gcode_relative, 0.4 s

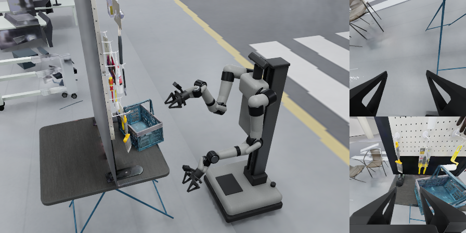R 624 19 334, 94 16 -29, 16 -99 -4, 55. L 591 280 -106, 74 14 -66, -1 -97 -22, 90. Base. Camera 1053 1512 1311, -25 -79 -56, -95 30 0

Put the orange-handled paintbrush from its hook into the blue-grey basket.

T1 G91 G1 X9.5 Y14.5 Z23.7 A1.0 B-1.1 C-0.2 S54.2
T2 G91 G1 X0.0 Y0.0 Z0.0 A0.0 B0.0 C0.0 S89.4
